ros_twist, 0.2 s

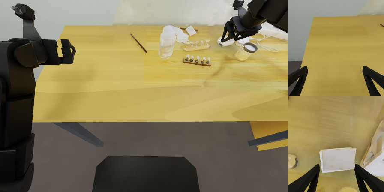R 728 -351 32, 27 6 -96, 21 -98 0, 62. L 563 310 95, 82 0 -58, 0 -100 0, 99. Base. Camera 221 24 386, 51 0 -86, 1 -100 1

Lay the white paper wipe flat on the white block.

right_twist: {linear: {x: -0.030, y: 0.036, z: 0.042}, angular: {x: -0.04, y: 0.11, z: 0.03}}
right_gripper: {position: 0.063}
left_twist: {linear: {x: 0.000, y: 0.000, z: 0.000}, angular: {x: 0.00, y: 0.00, z: 0.00}}
left_gripper: {position: 0.099}
cmd_vel: {linear: {x: 0.000, y: 0.000}, angular: {z: 0.00}}
